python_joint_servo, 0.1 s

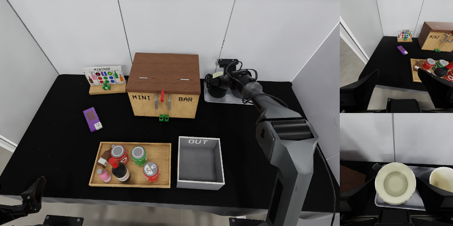R joints 5 128 -101 -8 27 9, 592 -268 73, 68 2 -73, 3 -100 0, 98. L joints 1 0 -29 2 64 -5, 109 319 198, 84 7 -53, 10 -99 2, 99. Camera 21 -49 638, 57 1 -82, 2 -100 0
right.servo_j([0.085, 2.239, -1.769, -0.137, 0.467, 0.163])
right.gripper.move(0.098)
left.servo_j([0.010, 0.001, -0.513, 0.041, 1.112, -0.083])
left.gripper.move(0.099)

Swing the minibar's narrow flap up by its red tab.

right.servo_j([0.088, 2.184, -1.762, -0.127, 0.521, 0.153])
